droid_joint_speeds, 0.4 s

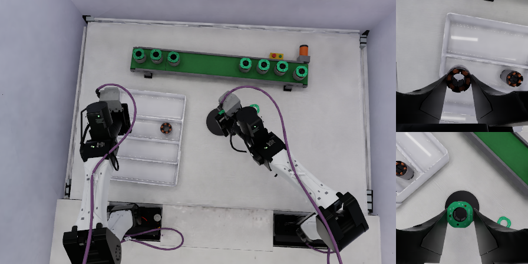R joints 39 101 64 -1 -5 -3, 365 1 119, 57 57 -59, 70 -72 -1, 44. L joints 9 79 51 -23 3 3, 337 354 115, 64 6 -76, 10 -100 0, 43. Camera 159 77 1064, 15 1 -99, 5 -100 0

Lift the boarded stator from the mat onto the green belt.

[-0.01, 0.00, 0.00, 0.00, -0.02, 0.01, 1.00, -0.01, 0.00, 0.00, 0.00, -0.01, 0.00, 1.00]
